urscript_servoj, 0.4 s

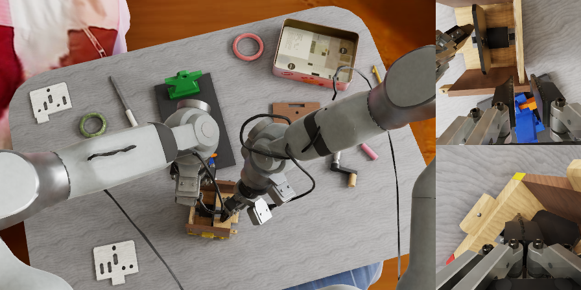R joints -138 -70 61 102 -30 22 0, 323 -7 57, -18 45 -88, -34 81 48, 0. L joints 133 73 -82 -101 10 -32 50, 399 37 147, 1 0 -100, 37 93 1, 17. Camera 106 63 1254, 31 -9 -95, -26 -97 0
servoj([-2.4103, -1.2189, 1.0573, 1.7776, -0.5177, 0.3870, -0.0053]) # right
rq_move(255) # right
servoj([2.3216, 1.2698, -1.4254, -1.7581, 0.1671, -0.5598, 0.8801]) # left
rq_move(211) # left

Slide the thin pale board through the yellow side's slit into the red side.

servoj([-2.4167, -1.2238, 1.0492, 1.7755, -0.5202, 0.3818, -0.0162]) # right
servoj([2.3181, 1.2691, -1.4248, -1.7630, 0.1626, -0.5632, 0.8840]) # left
